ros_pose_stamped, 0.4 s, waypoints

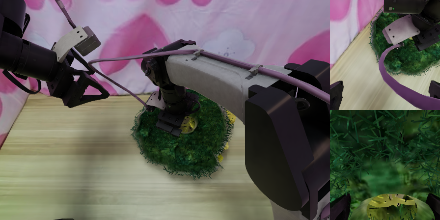R 328 2 88, 2 -13 -99, 92 -39 7, 79. L 316 195 271, 31 -55 -77, -78 -61 12, 90. Camera 55 5 578, 54 8 -84, 9 -100 -4
right_pose: {position: {x: 0.3284, y: 0.0021, z: 0.0879}, orientation: {x: 0.834, y: 0.548, z: -0.026, w: 0.060}}
right_gripper: {position: 0.0794}
left_pose: {position: {x: 0.3157, y: 0.1948, z: 0.2706}, orientation: {x: 0.855, y: -0.395, z: 0.273, w: 0.196}}
left_gripper: {position: 0.0896}

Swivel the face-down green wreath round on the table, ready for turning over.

right_pose: {position: {x: 0.3254, y: 0.0011, z: 0.0793}, orientation: {x: 0.928, y: 0.365, z: -0.052, w: 0.056}}
right_gripper: {position: 0.0842}
left_pose: {position: {x: 0.3158, y: 0.1948, z: 0.2701}, orientation: {x: 0.854, y: -0.395, z: 0.275, w: 0.197}}
